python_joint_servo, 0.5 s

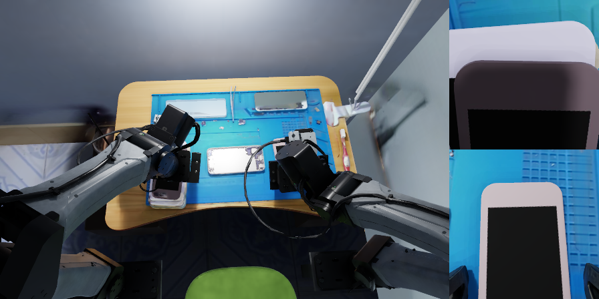R joints 40 74 24 -11 20 31, 240 -145 18, 57 3 -82, 7 -100 1, 86. L joints -31 87 45 -36 -5 -24, 244 142 19, 21 -2 -98, -11 -99 0, 97. Camera 5 38 737, 36 -3 -93, -5 -100 1
right.servo_j([0.699, 1.284, 0.423, -0.197, 0.353, 0.535])
right.gripper.move(0.086)
left.servo_j([-0.540, 1.521, 0.779, -0.631, -0.092, -0.418])
left.gripper.move(0.097)

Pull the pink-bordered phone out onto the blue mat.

right.servo_j([0.698, 1.178, 0.516, -0.425, 0.343, 0.542])
right.gripper.move(0.087)
left.servo_j([-0.546, 1.468, 0.860, -0.812, -0.088, -0.424])
left.gripper.move(0.098)
